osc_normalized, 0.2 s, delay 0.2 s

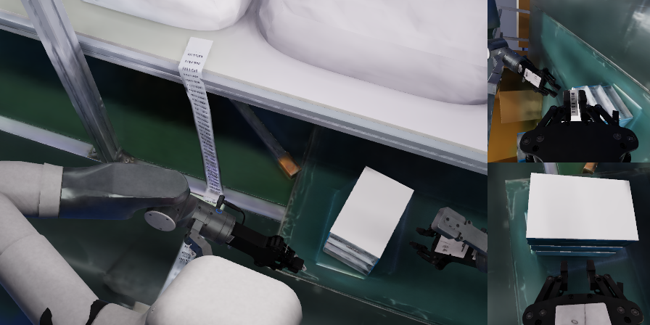R 411 -241 153, 19 71 -67, 98 -12 15, 23. L 256 -33 207, 1 -95 -32, -22 31 -92, 10. Camera -62 -63 1279, 40 16 -90, 38 -93 0

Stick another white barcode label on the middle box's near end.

[0.000, 0.000, 0.000, 0.000, 0.000, 0.000, 0.31, 0.155, -0.071, -0.144, -0.043, 0.002, 0.129, 1.00]
